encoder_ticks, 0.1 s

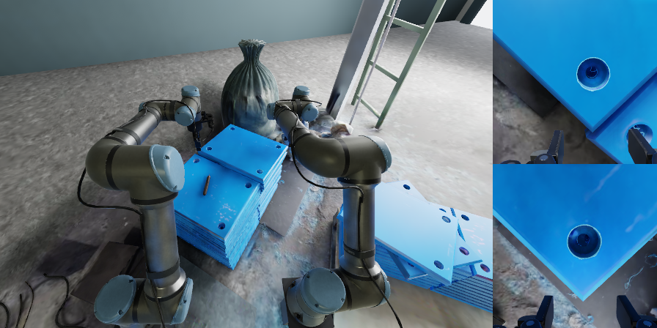R joints -84 -130 -61 -82 93 -98, 750 -346 465, -6 8 -100, 97 23 -4, 60. L joints -92 -122 -70 -80 93 74, 695 161 499, -4 3 -100, -97 -23 3, 60. Camera -126 -62 1236, 68 -3 -73, -4 -100 1
1090,564,1350,1117,3110,935,60,1001,659,1248,1143,3106,2895,60

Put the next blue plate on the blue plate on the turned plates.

1090,563,1335,1134,3110,939,60,1001,653,1233,1162,3106,2896,60
